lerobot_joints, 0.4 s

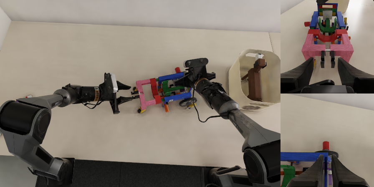R joints 17 91 -46 -22 2 24, 392 -175 138, 69 19 -69, 26 -97 0, 13. L joints -15 104 -39 82 -51 -33, 301 62 111, 26 -83 -49, -96 -28 -3, 43. Camera -3 0 878, 37 2 -93, 6 -100 0
{"right_j1.pos": 17.3, "right_j2.pos": 91.4, "right_j3.pos": -46.1, "right_j4.pos": -21.7, "right_j5.pos": 2.4, "right_j6.pos": 23.8, "right_grip.pos": 13, "left_j1.pos": -14.6, "left_j2.pos": 104.1, "left_j3.pos": -39.3, "left_j4.pos": 81.9, "left_j5.pos": -51.3, "left_j6.pos": -32.8, "left_grip.pos": 45}

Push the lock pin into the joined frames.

{"right_j1.pos": 16.3, "right_j2.pos": 81.7, "right_j3.pos": -44.5, "right_j4.pos": -3.4, "right_j5.pos": 10.5, "right_j6.pos": 5.0, "right_grip.pos": 13, "left_j1.pos": -8.8, "left_j2.pos": 99.9, "left_j3.pos": -40.7, "left_j4.pos": 77.1, "left_j5.pos": -44.0, "left_j6.pos": -38.7, "left_grip.pos": 53}
